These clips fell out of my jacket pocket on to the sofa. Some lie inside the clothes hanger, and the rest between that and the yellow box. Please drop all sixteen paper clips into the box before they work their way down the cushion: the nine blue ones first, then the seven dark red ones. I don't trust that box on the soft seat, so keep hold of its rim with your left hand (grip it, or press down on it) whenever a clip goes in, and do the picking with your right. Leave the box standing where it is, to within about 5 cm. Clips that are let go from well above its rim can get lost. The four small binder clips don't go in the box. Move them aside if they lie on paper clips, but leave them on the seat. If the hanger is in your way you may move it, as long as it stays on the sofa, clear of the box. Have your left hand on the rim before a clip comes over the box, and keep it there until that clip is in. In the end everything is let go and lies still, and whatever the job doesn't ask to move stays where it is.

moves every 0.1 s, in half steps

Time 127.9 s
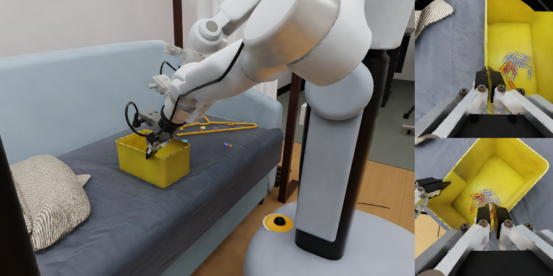C524 R466592466457590488492510599006e555483534 L457602447454581537562500579003e529510343

R470566465495496513494
R485560493498498508494
R497548495498498504494e520552484
R497524499499500503537e520540494
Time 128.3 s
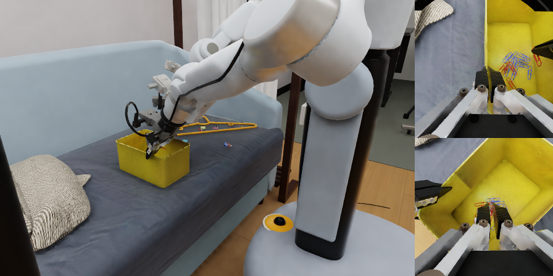C524 R463601463452587485489511599009e557492529 L457602447454581537562500579003e529510343

R503512501497502499537
R499504503499502498530
R499502506500500500511
hold
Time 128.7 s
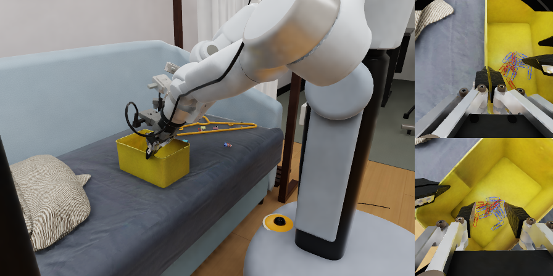C524 R463602464452587485489511599042e558494529 L457602447454581537562500579003e529510343

hold
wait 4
R503486501501500497500
R504474502
R512450524504496492500
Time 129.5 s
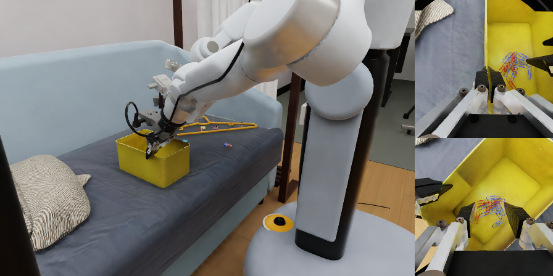C524 R465599464455588485489511599042e559493531 L457602447454581537562500579003e529510343

R522436546506494488500e513464547
R522452587508494490500e525462561
R526484611505496489500
R534514630508496487500
